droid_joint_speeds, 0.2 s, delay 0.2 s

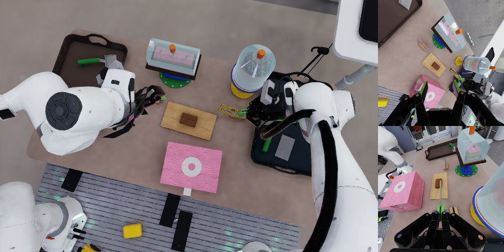R joints 37 6 -35 -123 60 107 -109, 520 -201 141, -9 78 -63, 98 -5 -20, 4. L joints -67 -26 25 -131 19 134 -95, 437 84 305, 38 -27 -88, 63 -63 46, 73. Camera 232 -73 1048, 21 5 -98, 22 -98 0

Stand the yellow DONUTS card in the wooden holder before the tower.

[0.01, 0.12, 0.02, -0.01, -0.10, 0.35, -0.44, 1.00, 0.12, -0.16, 0.07, 0.01, -0.02, -0.31, 0.21, 0.17]
